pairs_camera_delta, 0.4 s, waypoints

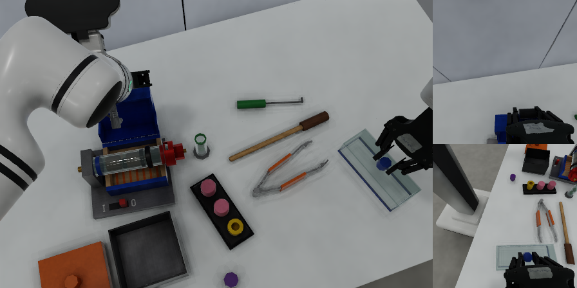R 273 27 619, -30 56 77, -55 -76 33, 18. L -149 -101 631, -10 -14 98, 98 -18 7, 35. Camera 679, 0 -40 -92

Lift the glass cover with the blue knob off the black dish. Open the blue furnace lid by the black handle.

R: position x=+19 y=+15 z=+43 rotation rx=-0.4 ry=+0.4 rz=+0.8 grip=-12 | L: position x=+0 y=-1 z=+0 rotation rx=+0.0 ry=+0.1 rz=+0.0 grip=+15
